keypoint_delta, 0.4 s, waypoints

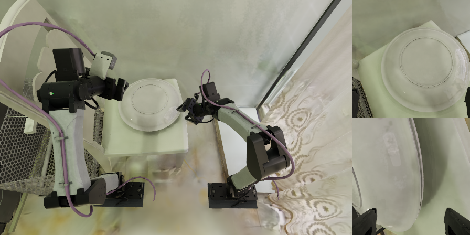R 48 766 456, -66 71 25, 63 70 -32, 57. L -200 509 425, 27 65 71, 93 0 -36, 90. Camera 1257, 2 87 49, 100 -2 0

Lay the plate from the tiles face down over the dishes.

R562446473487485500499505499 L500500500504500498496500502
